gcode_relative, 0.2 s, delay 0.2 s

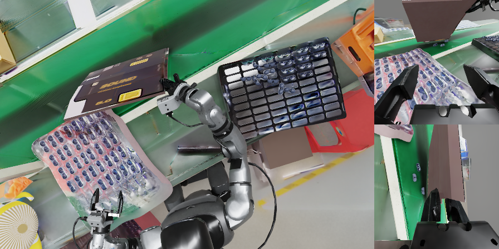R 459 -42 267, 64 55 -54, 64 1 77, 10. L 164 276 203, 89 -39 -24, -40 -92 4, 80. Camera 287 -93 1032, 2 3 -100, -33 -94 -3

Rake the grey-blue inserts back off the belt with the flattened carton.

T1 G91 G1 X-0.1 Y-0.6 Z0.7 A0.0 B0.0 C0.0 S0.0
